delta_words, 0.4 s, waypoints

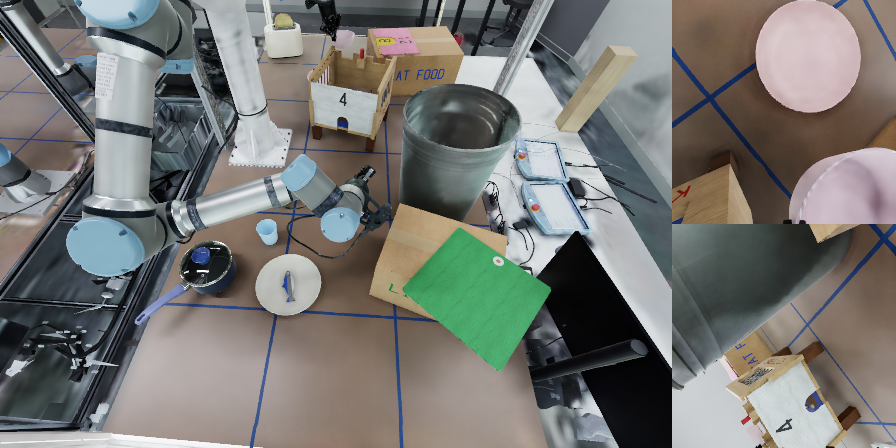R 71 636 614, 19 40 89, -59 78 -22, 29. L -8 662 1536, 22 97 10, 63 -22 75, 3. Camera 991, 0 82 57, 100 0 0

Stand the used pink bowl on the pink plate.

R left 18 up 43 away 161 tipnear 12 ccw 20 tipleft 13 close 1 L left 45 down 126 away 99 tipaway 1 ccw 9 tipleft 3 close 3
